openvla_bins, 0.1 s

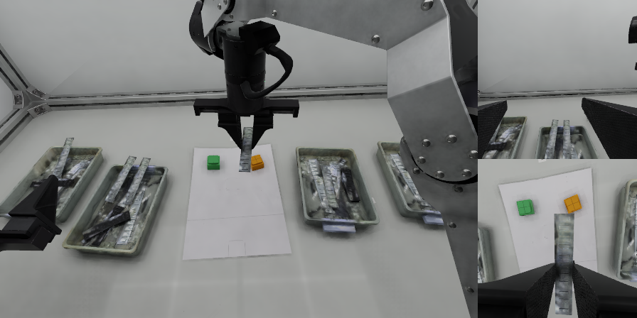R 14 -28 433, 4 69 72, 100 3 -9, 19. L -304 33 324, 3 -73 68, 100 0 -4, 88. Camera 456, -3 -68 -73

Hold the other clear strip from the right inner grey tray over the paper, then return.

128 128 128 128 128 128 21 128 128 128 128 128 128 255
